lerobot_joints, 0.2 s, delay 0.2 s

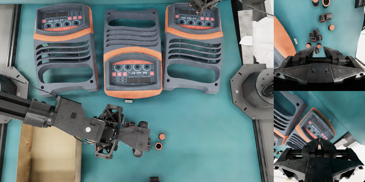R joints -49 -2 22 -1 67 2, 256 -243 140, 5 2 -100, 65 -76 1, 0. L joints -19 19 12 1 51 -6, -134 52 42, -3 -12 -99, -98 22 0, 31. Camera -128 -12 675, 20 -2 -98, -2 -100 1
{"right_j1.pos": -49.1, "right_j2.pos": -1.9, "right_j3.pos": 21.8, "right_j4.pos": -1.0, "right_j5.pos": 67.1, "right_j6.pos": 1.8, "right_grip.pos": 0, "left_j1.pos": -18.7, "left_j2.pos": 19.4, "left_j3.pos": 12.2, "left_j4.pos": 0.9, "left_j5.pos": 51.4, "left_j6.pos": -6.4, "left_grip.pos": 49}

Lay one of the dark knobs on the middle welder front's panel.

{"right_j1.pos": -48.9, "right_j2.pos": -3.1, "right_j3.pos": 21.5, "right_j4.pos": -0.8, "right_j5.pos": 66.6, "right_j6.pos": 1.7, "right_grip.pos": 0, "left_j1.pos": -18.6, "left_j2.pos": 21.2, "left_j3.pos": 13.1, "left_j4.pos": 1.0, "left_j5.pos": 49.0, "left_j6.pos": -6.6, "left_grip.pos": 51}
